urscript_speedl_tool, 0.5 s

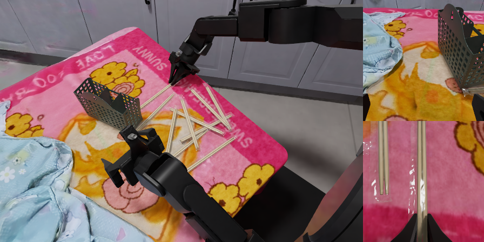R -33 724 676, -56 72 -42, -70 -15 69, 10. L -148 589 330, -71 36 61, 66 3 75, 99. Camera 739, 0 82 57, 100 0 0

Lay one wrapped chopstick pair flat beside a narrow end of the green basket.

speedl(in_tool([0.018, 0.008, -0.043, 0.01, 0.01, 0.00]), a=5) # right
rq_move(243) # right
speedl(in_tool([0.000, 0.000, 0.000, 0.00, 0.00, 0.00]), a=5) # left
rq_move(1) # left
